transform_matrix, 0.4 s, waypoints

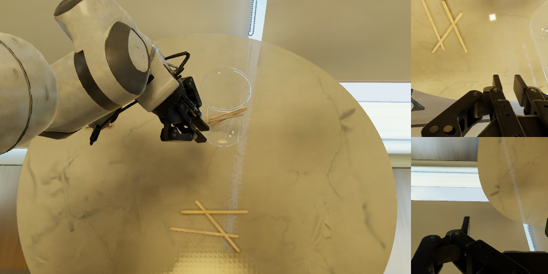R 342 -362 376, 45 1 -89, -1 100 1, 88. L 472 10 169, -10 -51 -86, 97 -22 1, 22. Camera -3 -2 958, 51 0 -86, 0 -100 0
right matrix: -0.891 -0.010 0.454 0.342 -0.007 1.000 0.009 -0.362 -0.454 0.005 -0.891 0.376; gripper: 0.088
left matrix: 0.199 0.975 -0.103 0.472 0.833 -0.223 -0.506 0.010 -0.516 0.014 -0.857 0.169; gripper: 0.022

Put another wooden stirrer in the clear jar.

left matrix: 0.077 0.996 -0.042 0.409 0.868 -0.087 -0.489 0.030 -0.491 0.001 -0.871 0.129
